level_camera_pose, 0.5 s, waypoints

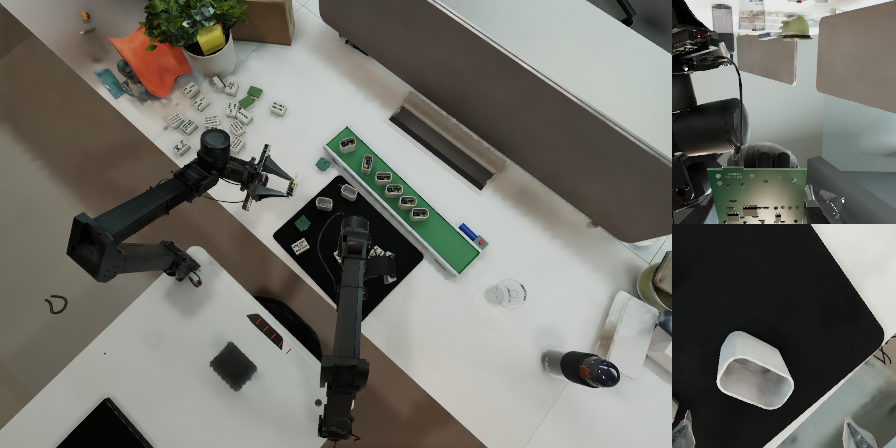R 46 974 88, 7 97 -21, 7 -22 -97, 70. L -121 836 301, 95 17 -28, 28 0 96, 38. Camera 1071, 0 97 24, 100 0 0
R512743272507597479507478403070 L470709325595517472528500596038

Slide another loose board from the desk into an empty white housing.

R513746271472595490577516438066 L470709325595517472528500596026
